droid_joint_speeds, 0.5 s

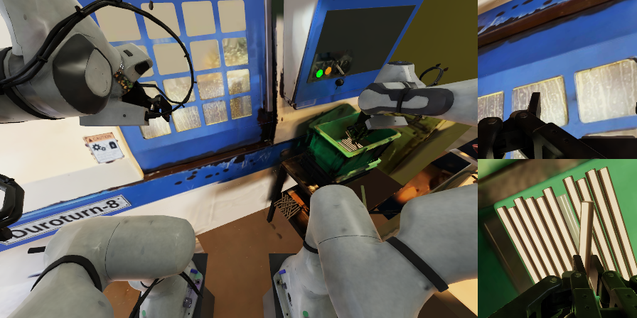R joints 86 -47 -107 -108 -55 115 -2, 522 -555 167, 1 -7 -100, -2 100 -7, 11. L joints 1 -62 9 -160 5 126 4, 349 262 399, 46 -2 -89, 0 100 -2, 88. Camera -107 -4 700, 69 0 -72, 0 -100 0

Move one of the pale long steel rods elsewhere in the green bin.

[0.01, 0.02, -0.01, 0.00, 0.02, 0.01, -0.01, 1.00, 0.00, 0.00, 0.00, 0.00, 0.00, 0.00, 0.00, 0.00]
